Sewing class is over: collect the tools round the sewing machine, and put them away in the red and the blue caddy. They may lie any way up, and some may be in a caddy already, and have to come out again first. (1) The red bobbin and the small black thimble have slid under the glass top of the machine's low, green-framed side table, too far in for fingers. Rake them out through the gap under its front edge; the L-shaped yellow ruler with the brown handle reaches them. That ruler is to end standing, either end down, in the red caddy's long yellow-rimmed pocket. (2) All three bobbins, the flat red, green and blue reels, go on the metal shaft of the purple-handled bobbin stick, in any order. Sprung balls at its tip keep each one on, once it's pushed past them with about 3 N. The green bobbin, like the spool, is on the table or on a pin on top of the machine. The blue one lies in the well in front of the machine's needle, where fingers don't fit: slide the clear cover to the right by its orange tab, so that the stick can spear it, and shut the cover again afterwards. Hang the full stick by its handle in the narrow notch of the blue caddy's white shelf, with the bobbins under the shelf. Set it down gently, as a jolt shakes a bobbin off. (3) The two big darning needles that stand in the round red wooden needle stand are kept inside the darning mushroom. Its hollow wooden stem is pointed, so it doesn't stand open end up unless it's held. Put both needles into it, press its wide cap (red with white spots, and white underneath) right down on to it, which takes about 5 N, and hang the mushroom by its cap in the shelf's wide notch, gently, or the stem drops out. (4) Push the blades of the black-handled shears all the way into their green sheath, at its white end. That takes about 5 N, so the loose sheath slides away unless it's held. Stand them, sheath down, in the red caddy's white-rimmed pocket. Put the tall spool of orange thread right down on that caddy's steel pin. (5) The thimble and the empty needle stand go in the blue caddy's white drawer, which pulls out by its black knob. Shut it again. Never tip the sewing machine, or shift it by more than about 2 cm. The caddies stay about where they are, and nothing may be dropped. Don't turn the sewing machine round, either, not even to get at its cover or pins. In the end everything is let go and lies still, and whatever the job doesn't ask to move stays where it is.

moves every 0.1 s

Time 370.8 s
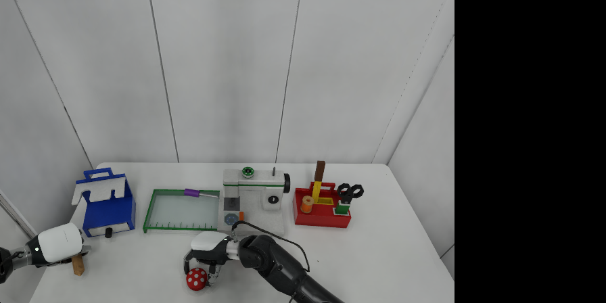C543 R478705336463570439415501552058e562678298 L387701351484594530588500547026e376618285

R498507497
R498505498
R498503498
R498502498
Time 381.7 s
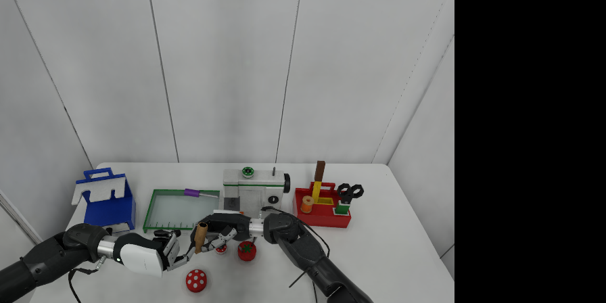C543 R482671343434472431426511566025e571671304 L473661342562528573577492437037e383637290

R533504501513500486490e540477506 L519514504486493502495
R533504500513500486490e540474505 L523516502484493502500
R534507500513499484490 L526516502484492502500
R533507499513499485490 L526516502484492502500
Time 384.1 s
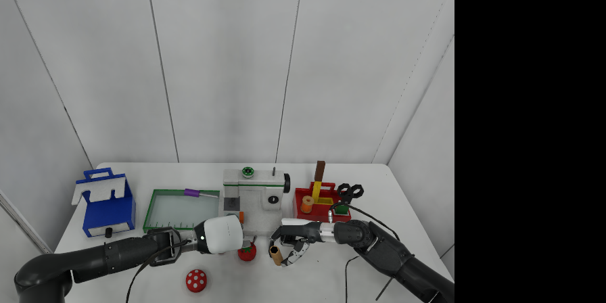C543 R535693343438540433433515572025e610650293 L505687351523590537596473504033e407645311

L508505502496497501500e509497507
L506502502
L504501501
hold
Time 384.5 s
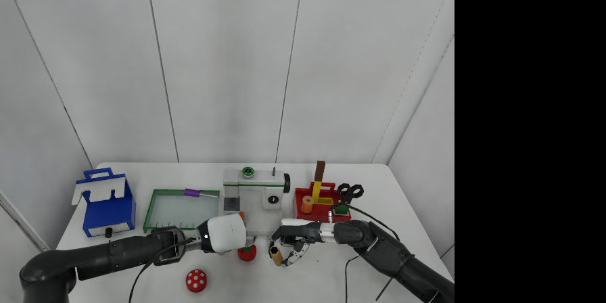C543 R535693343438540433432516572025e610650293 L507688351522591536596474506033e409645312

hold
hold
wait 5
L502508501499501500500
L504516502
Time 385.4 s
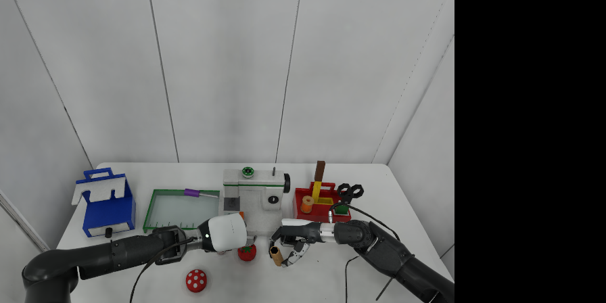C543 R535693343438540433432516572025e610650293 L507690353522591536596474507033e410645313

L505521503
L506523502
L504515501499501500470
L503507498499501500470
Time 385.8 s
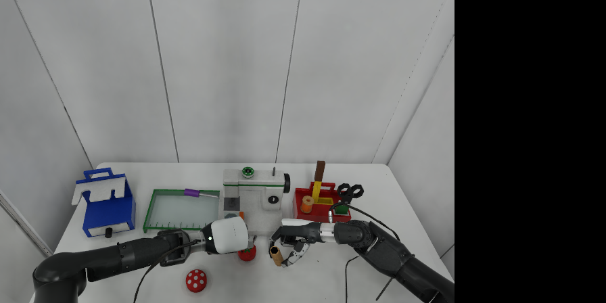C543 R535693343438540433432516572025e610650293 L508696354521591535596475507007e413648313

L502501498
hold
hold
L501498499497501504498
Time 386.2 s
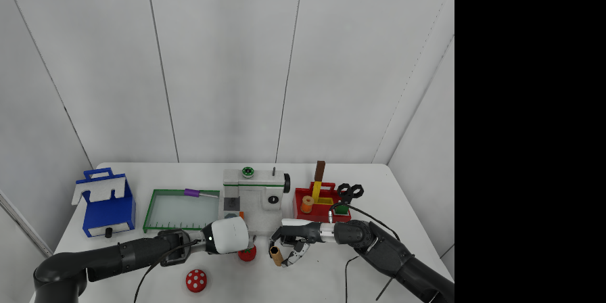C543 R535693343438540433432516572025e610650293 L508696354521592534597475507007e414648313

L501497501495501508498
L502495502494501511498
L503494503494501511498
L500486503498501507498e506474513
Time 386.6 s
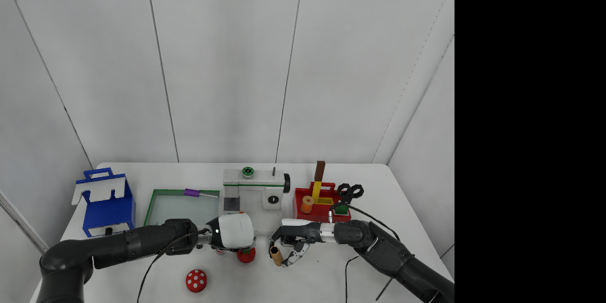C543 R535693343438540433432516572025e610650293 L509696354510596524599488508007e417642317

L498479502501500502498e497475508
L495476502
L493477502
L494486503
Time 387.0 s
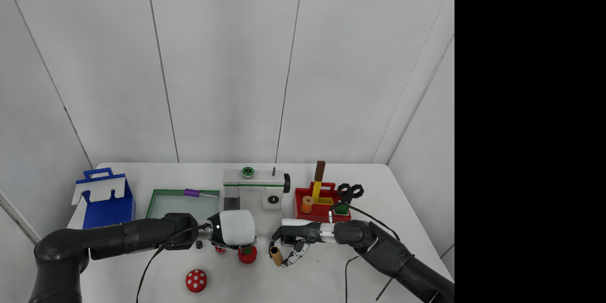C543 R535693343438540433432516572025e610650293 L509689353509597524599489507007e416636319

L497492503
L498497502
L499497501
L498497502
L499498502
L499498502
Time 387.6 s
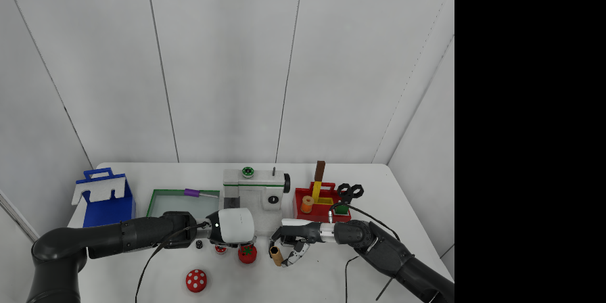C543 R535693343438540433432516572025e610650293 L508688353509596525599489507007e415635319

hold
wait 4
L505487496501501499498
L510473493501501498498
L520458487501504495498
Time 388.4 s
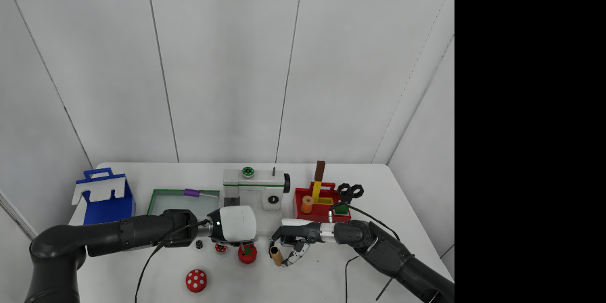C543 R535693343438540433432516572025e610650293 L510682351511596525599487507007e416633320

L527452484502505494498
L533455479503506494498
L537460476503507493498
L529477480502506495498
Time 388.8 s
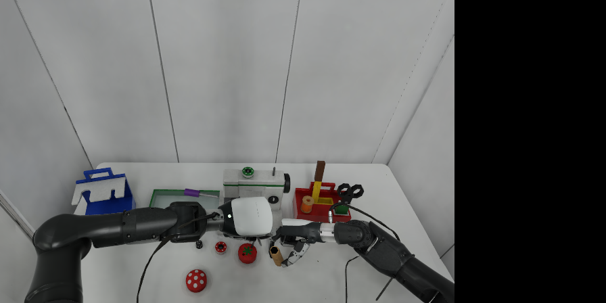C543 R535693343438540433432516572025e610650293 L521666345520594527598479501007e419628322

L518491488501504497498
L510498494
L508500496500502499498
L509500495
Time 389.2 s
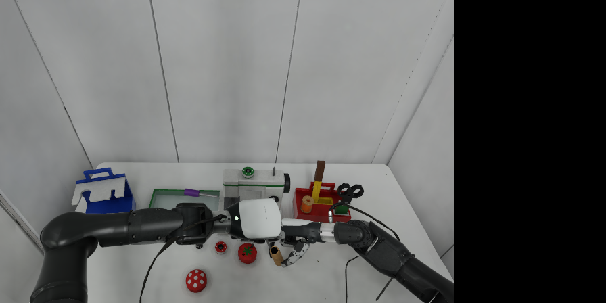C543 R535693343438540433432516572025e610650293 L525664342523594526597477498007e422628323

L507500497
L505500497
L503500499
hold
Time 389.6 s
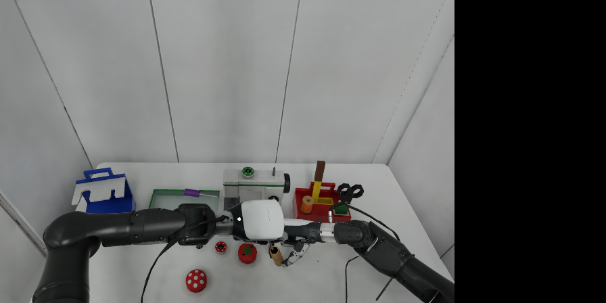C543 R535693343438540433432516572025e610650293 L526664342523594526597477498007e423628324

hold
L502507501
L503514502499501501498
L505519502
L506522500499500500498
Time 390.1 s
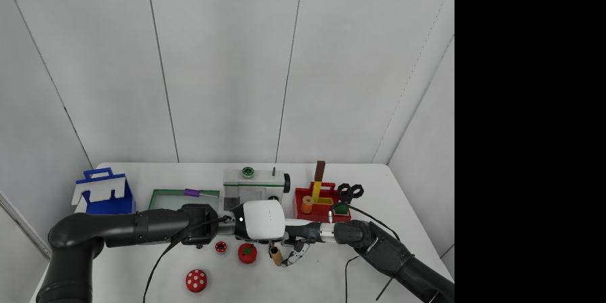C543 R535693343438540433432516572025e610650293 L527668344523594527597477498007e424630324

L506521498
L505519498
L504515499
L503509499
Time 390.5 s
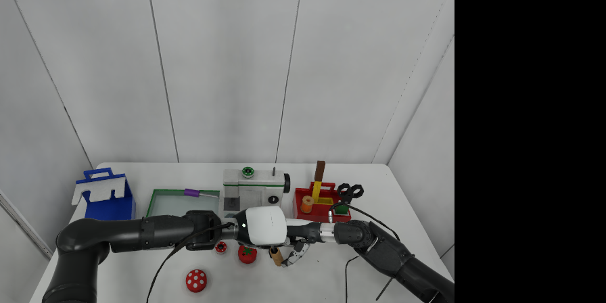C543 R535693343438540433432516572025e610650293 L529673343523594526597477498007e426634324

L502508499
L502508500
L502510499
L503511498
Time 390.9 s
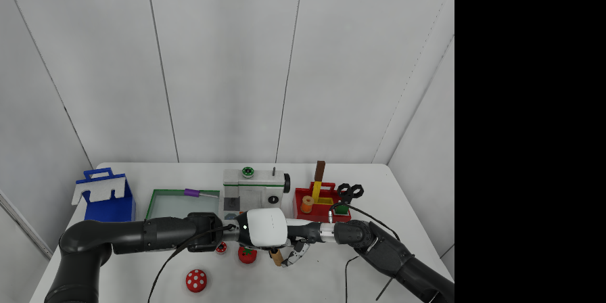C543 R535693343438540433432516572025e610650293 L530675344523594526597477498007e427635323

L503511498
L502508499
L500505499
L500502499
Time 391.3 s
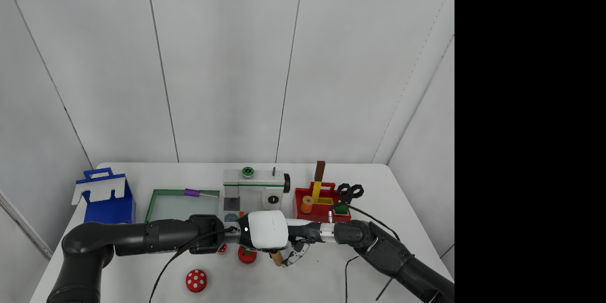C543 R535693343438540433432516572025e610650293 L530677343523594526597477498007e428637323

L500502499
L500502499
L500502499
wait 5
L500500500500499500522
L500500500500499500522
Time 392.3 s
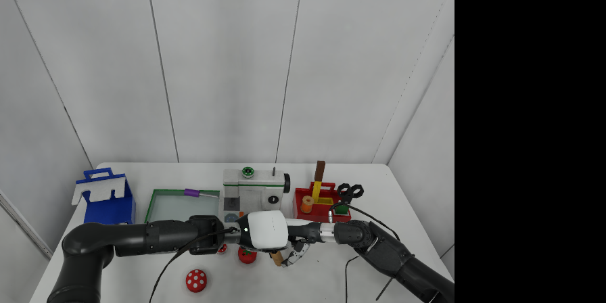C543 R535693343438540433432516572025e610650293 L530677344523594526597476498011e428637323

L500500500500500500510
L500500500500500500505
hold
hold
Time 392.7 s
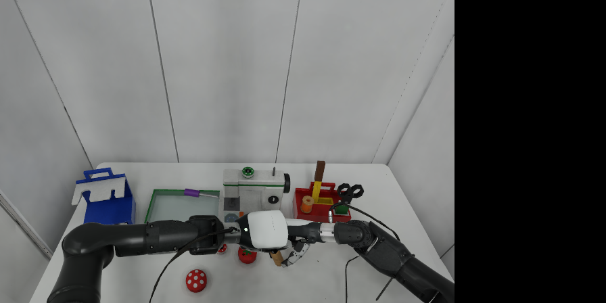C543 R535693343438540433432516572025e610650293 L530678344523594526597476499016e428637323

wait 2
L495490502499499501500
L491481504497497503500
L492485510493494505500
L494491519491491507500
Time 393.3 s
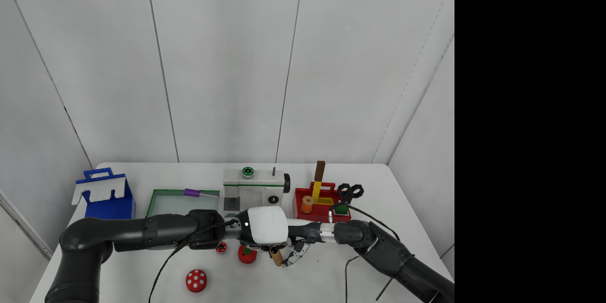C543 R535693343438540433432516572025e610650293 L528675344517597518598481505016e428633324

L494496521490489508513
L495494520489489508513
L497492518489490508508
L497491519490490508505
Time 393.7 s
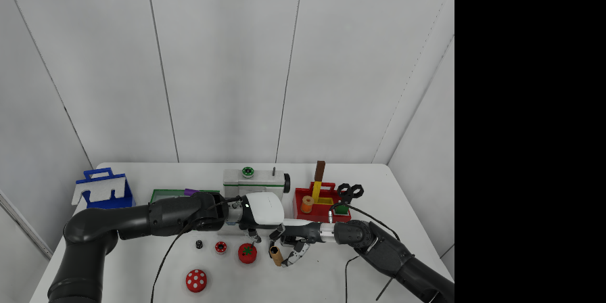C543 R535693343438540433432516572025e610650293 L525675351504600502597496522024e432628326

L497494519489490508500
L498496518489491508500
L497503519489490508500
L497509518489490508500
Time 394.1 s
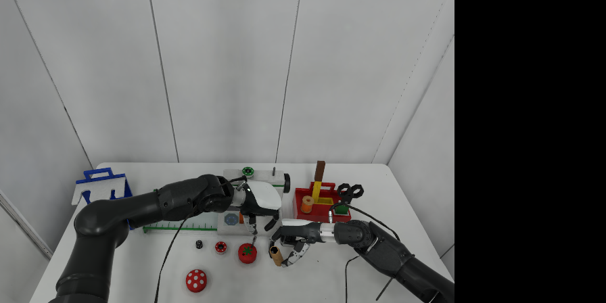C543 R535693343438540433432516572025e610650293 L522675357494599485593511535024e438624328

L497517516489491507500
L499520513491492506500
L499520509492493505500
L500514504495496503500
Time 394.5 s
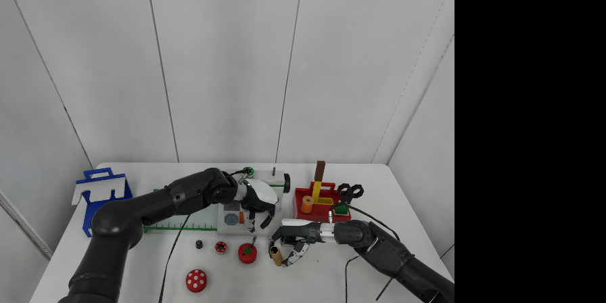C543 R535693343438540433432516572025e610650293 L521682362490596473588522543025e444626328

L500512503496498503500
L499511502496498502500
L499511502497498502500
L499510502497498502500
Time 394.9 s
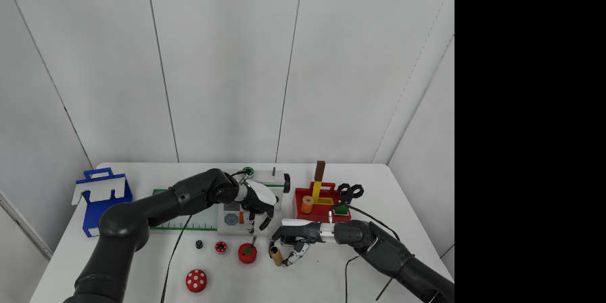C543 R535693343438540433432516572025e610650293 L521685363488594469586526544025e447627328

L499509501497498502500
L500508501497498501500
L500508501498498501500
L499508501498499501500
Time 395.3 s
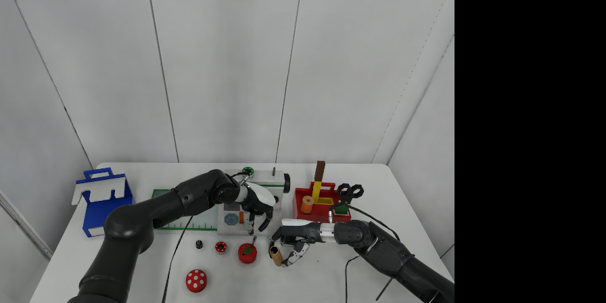C543 R535693343438540433432516572025e610650293 L521688364487593466585528545025e450628328

L499505500
L499502500
hold
hold
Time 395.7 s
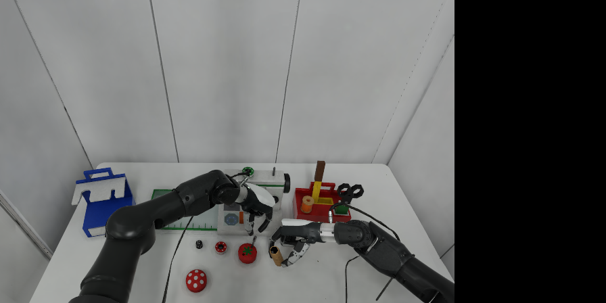C543 R535693343438540433432516572025e610650293 L521689364487593465584529545025e450629328

L499507499500499500500
L499514497500498499500
L498519493
L497521491
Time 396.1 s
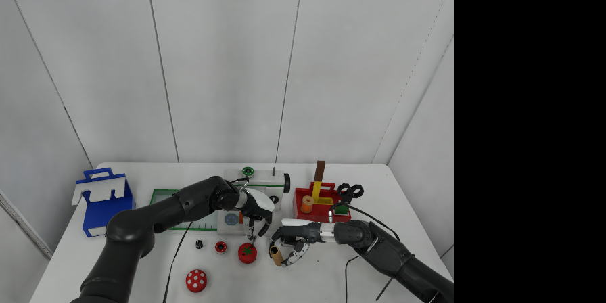C543 R535693343438540433432516572025e610650293 L521694362488593465584528546025e449632327

L498513494500500500471
L499506498500500500471
L500501500501500499495
hold
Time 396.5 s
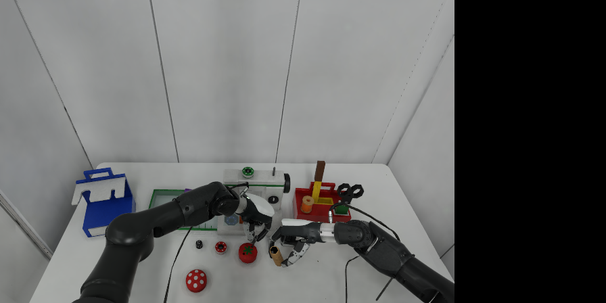C543 R535693343438540433432516572025e610650293 L521697360488593464584528545005e449634327

hold
hold
L499497501503499496500
L499495500507499492500
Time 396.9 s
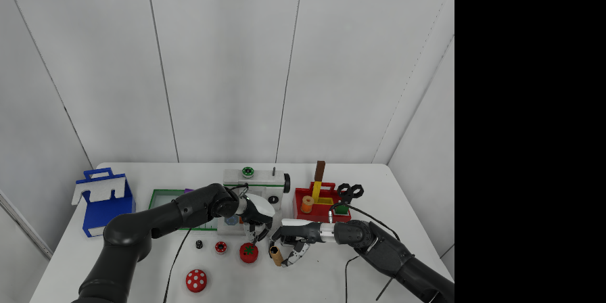C543 R535693343438540433432516572025e610650293 L521696360491594468585524546005e447634327

L496495499508500491500
L495495498508500491500
L496490500504499495500
L498485502
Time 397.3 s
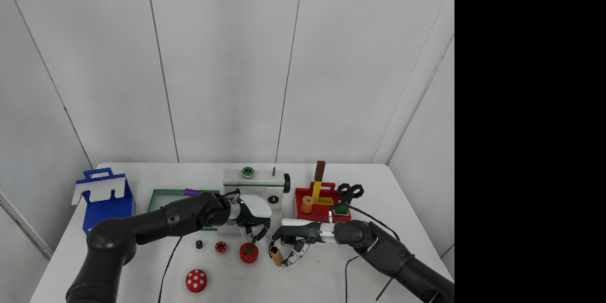C543 R535693343438540433432516572025e610650293 L520694360499597476587513548005e439636326

L501481505
L504479506
L503485504
L502492503
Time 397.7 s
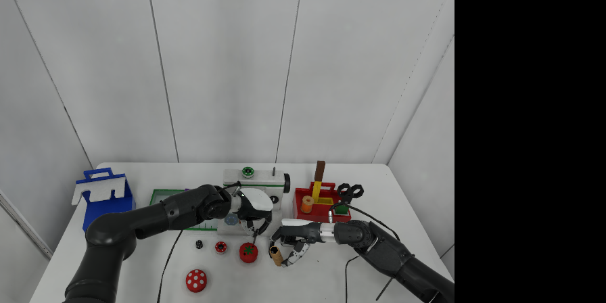C543 R535693343438540433432516572025e610650293 L521689362500597476587512548005e439633327

L501497501
hold
hold
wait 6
L502487495502502496500
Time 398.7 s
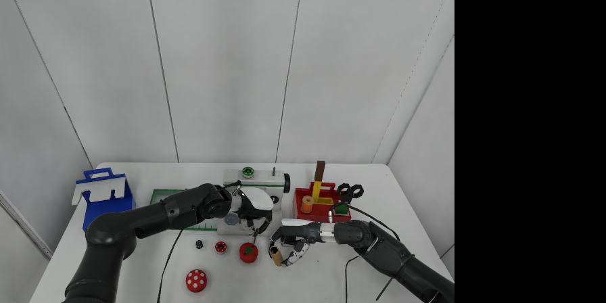C543 R535693343438540433432516572025e610650293 L522688361500597476587512548005e439633327

L504473489503504492500
L504462482504507488500
L502458479505508486500
L501461477506508485500
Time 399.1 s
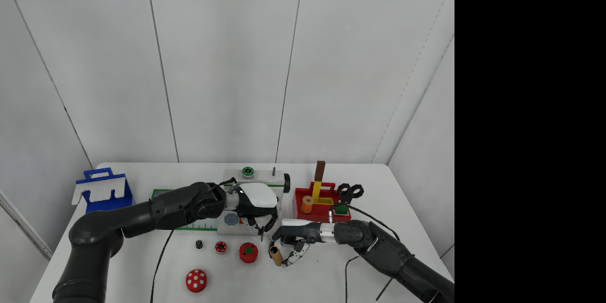C543 R535693343438540433432516572025e610650293 L525673354514597481592494540005e432631326

L501465475506509484500
L500475474506509485500
L500481475505508485500
L500494482503505490500
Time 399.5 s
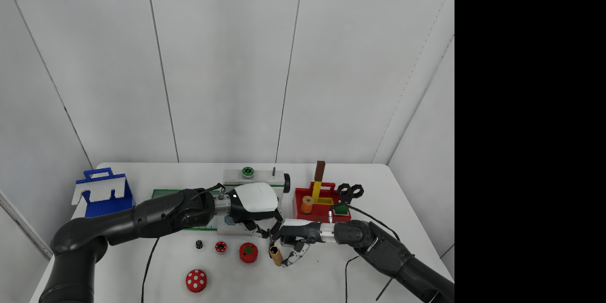C543 R535693343438540433432516572025e610650293 L527662345532594486592473528005e424633323

L500504490501503495500
L502507493500502497500
L503506494501502497500
L503506494
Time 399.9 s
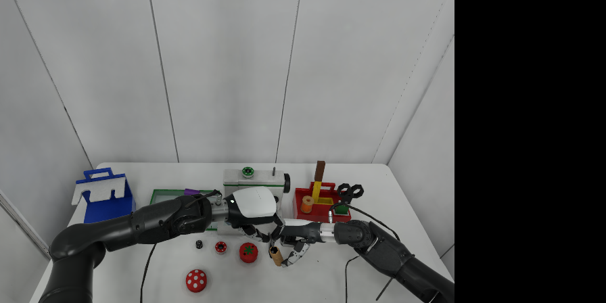C543 R535693343438540433432516572025e610650293 L527663343536593487591468525005e423636322

L501504496
L500502497
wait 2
L501501499
hold
